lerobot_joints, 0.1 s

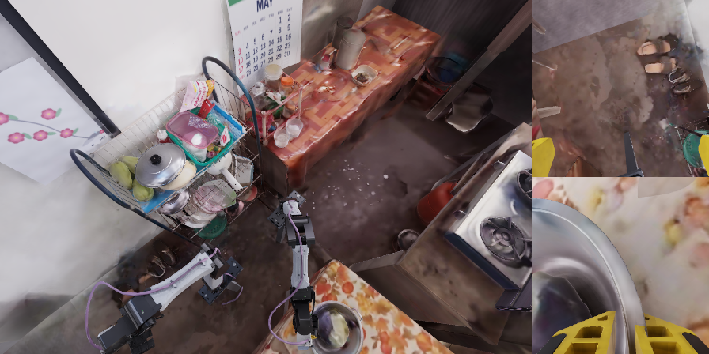R joints 136 125 83 -4 -14 13, -428 129 -151, -66 30 -69, 66 68 -33, 9. L joints 85 76 97 -83 7 11, 43 500 110, 17 45 -88, 95 -31 2, 94. Camera -207 154 1080, 29 -31 -90, -74 -68 0
{"right_j1.pos": 135.7, "right_j2.pos": 125.2, "right_j3.pos": 83.1, "right_j4.pos": -3.7, "right_j5.pos": -14.1, "right_j6.pos": 13.3, "right_grip.pos": 10, "left_j1.pos": 85.2, "left_j2.pos": 75.8, "left_j3.pos": 96.8, "left_j4.pos": -83.2, "left_j5.pos": 7.3, "left_j6.pos": 11.2, "left_grip.pos": 100}

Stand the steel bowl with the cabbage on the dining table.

{"right_j1.pos": 135.7, "right_j2.pos": 127.2, "right_j3.pos": 81.0, "right_j4.pos": -2.3, "right_j5.pos": -13.9, "right_j6.pos": 13.1, "right_grip.pos": 0, "left_j1.pos": 85.2, "left_j2.pos": 75.8, "left_j3.pos": 96.8, "left_j4.pos": -83.2, "left_j5.pos": 7.3, "left_j6.pos": 11.2, "left_grip.pos": 100}
